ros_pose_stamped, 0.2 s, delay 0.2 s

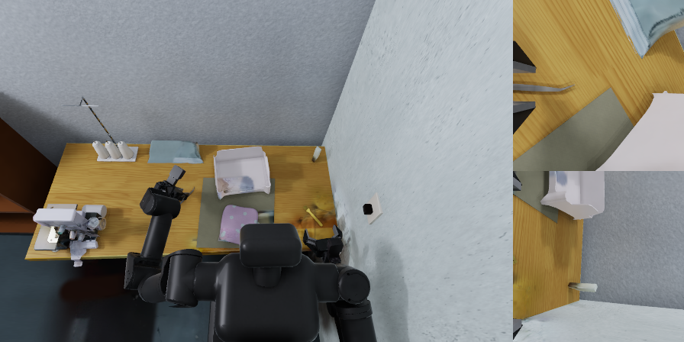R 257 -220 177, 96 15 -24, 15 -99 -1, 107. L 439 360 58, 41 -27 -87, -56 -83 0, 29. Camera -131 35 1338, 48 0 -88, 1 -100 1
right_pose: {position: {x: 0.2571, y: -0.2197, z: 0.1769}, orientation: {x: -0.786, y: -0.057, z: -0.613, w: 0.053}}
right_gripper: {position: 0.1066}
left_pose: {position: {x: 0.4394, y: 0.3605, z: 0.0582}, orientation: {x: 0.925, y: -0.281, z: 0.244, w: 0.072}}
left_gripper: {position: 0.0290}

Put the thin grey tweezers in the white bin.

left_pose: {position: {x: 0.4625, y: 0.3434, z: 0.0367}, orientation: {x: 0.928, y: -0.302, z: 0.207, w: 0.067}}
left_gripper: {position: 0.0286}
